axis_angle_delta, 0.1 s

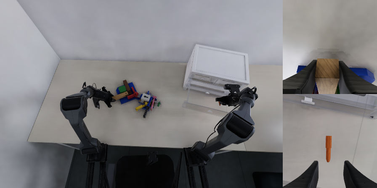R 301 -491 138, 25 0 -97, -5 -100 -1, 32. L 357 245 29, 20 -46 -86, 91 42 -1, 26. Camera -93 13 992, 46 2 -89, 3 -100 -1

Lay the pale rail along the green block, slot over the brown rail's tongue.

right position: 0.0 0.0 0.0; rotation: -0.12 0.46 0.88 0.1; gripper: 3.2
left position: 0.1 -0.1 -0.3; rotation: 0.88 -0.47 -0.07 0.7; gripper: 1.4
